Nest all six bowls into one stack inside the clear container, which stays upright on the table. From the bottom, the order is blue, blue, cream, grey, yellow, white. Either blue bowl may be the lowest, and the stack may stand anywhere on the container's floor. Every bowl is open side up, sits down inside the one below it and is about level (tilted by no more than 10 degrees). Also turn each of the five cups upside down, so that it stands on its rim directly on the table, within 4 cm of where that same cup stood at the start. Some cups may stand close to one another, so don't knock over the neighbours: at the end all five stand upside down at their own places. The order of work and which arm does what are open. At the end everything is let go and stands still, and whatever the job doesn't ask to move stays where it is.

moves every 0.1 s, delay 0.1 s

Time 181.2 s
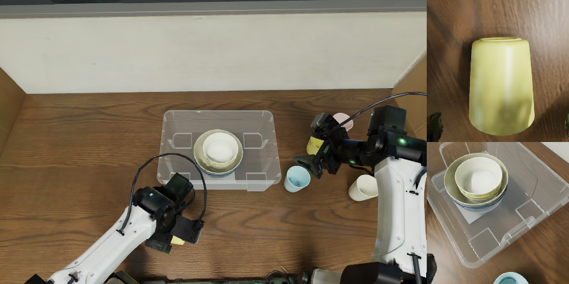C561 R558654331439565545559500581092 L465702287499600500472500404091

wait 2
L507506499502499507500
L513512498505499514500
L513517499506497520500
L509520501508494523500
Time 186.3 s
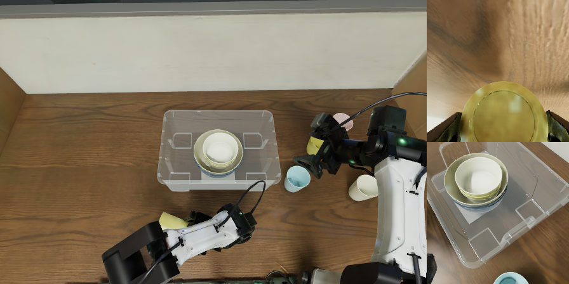C561 R558654331439565545559500581092 L475706287442579520476507403061

L498503500501489480500
L497506499500489480500
L498506498499489479500
L499506498499490479500
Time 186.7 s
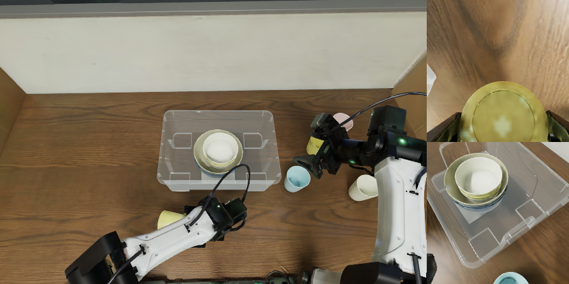C561 R558654331439565545559500581092 L476704290463591521491518402061

L500506498499490479500
L500506498499490479500
L500506498499490479500
L501506497499490479500
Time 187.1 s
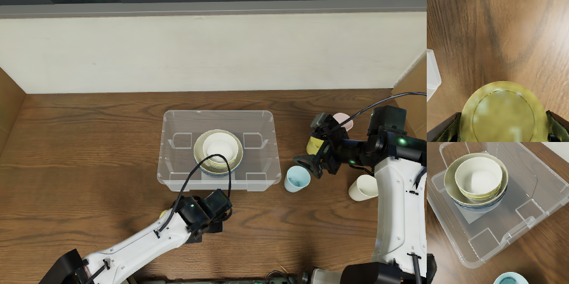C561 R558654331439565545559500581092 L477702292485596523507525403061

L502507497499490479500
L503507498499490478500
L503506498499489477500
L504506498499489477500
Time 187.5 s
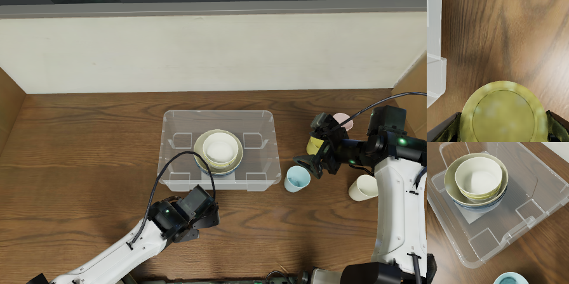C561 R558654331439565545559500581092 L478701294507596529522527406061

L505506497498489477500
L505507497498490476500
L505507497498490476500
L505506497498490476500
